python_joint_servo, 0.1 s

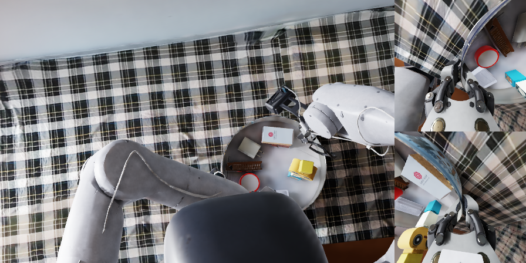R joints 29 -57 -68 -99 23 6 34, 364 -271 47, 0 0 -100, 64 -77 0, 3. L joints 3 -104 30 -94 -151 23 70, 199 -73 47, 13 11 -98, 65 -76 0, 4. Camera 175 31 1277, 18 -2 -98, -11 -99 0
right.servo_j([0.504, -1.001, -1.191, -1.734, 0.395, 0.099, 0.585])
right.gripper.move(0.003)
left.servo_j([0.049, -1.818, 0.524, -1.632, -2.641, 0.400, 1.223])
left.gripper.move(0.004)

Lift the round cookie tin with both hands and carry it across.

right.servo_j([0.518, -0.997, -1.191, -1.745, 0.396, 0.104, 0.591])
right.gripper.move(0.000)
left.servo_j([0.040, -1.815, 0.516, -1.643, -2.650, 0.401, 1.228])
left.gripper.move(0.000)
